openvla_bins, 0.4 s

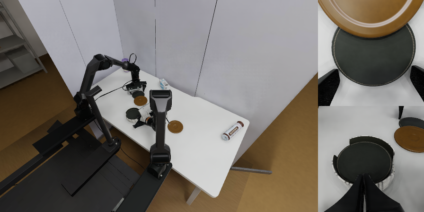R -143 77 1065, -63 -13 77, 70 -53 48, 0. L -180 -119 1291, -1 67 74, -95 23 -22, 99. Camera 890, 0 -67 -74

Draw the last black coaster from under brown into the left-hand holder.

128 128 128 128 128 128 0 128 127 127 133 128 129 204
